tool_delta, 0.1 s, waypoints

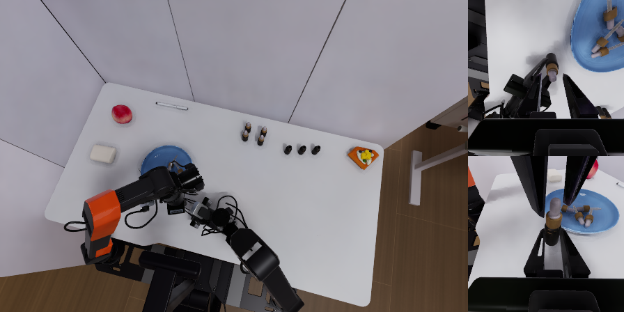R -174 958 135, -87 20 45, 46 0 89, 22. L -179 906 138, 0 100 0, -15 0 99, 34. Camera 1021, 0 95 31, 100 0 0

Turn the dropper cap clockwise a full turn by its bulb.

R499500501500500500478 L500499501500500500499
